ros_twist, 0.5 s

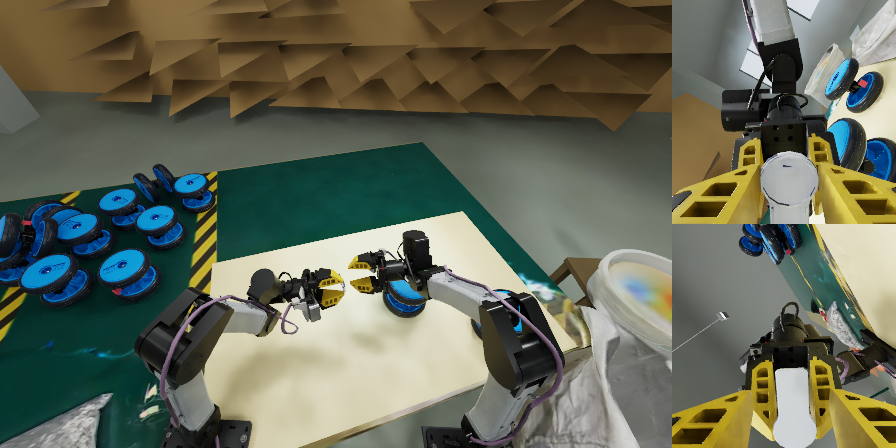R 343 -26 204, -8 99 -13, -51 -16 -85, 42. L 292 11 223, 5 -99 13, -48 -14 -86, 31. Camera -71 19 842, 68 1 -73, 3 -100 2

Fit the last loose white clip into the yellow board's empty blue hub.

right_twist: {linear: {x: -0.011, y: 0.033, z: 0.006}, angular: {x: 0.04, y: -0.10, z: -0.03}}
right_gripper: {position: 0.042}
left_twist: {linear: {x: 0.001, y: 0.001, z: 0.001}, angular: {x: 0.00, y: 0.00, z: 0.00}}
left_gripper: {position: 0.028}
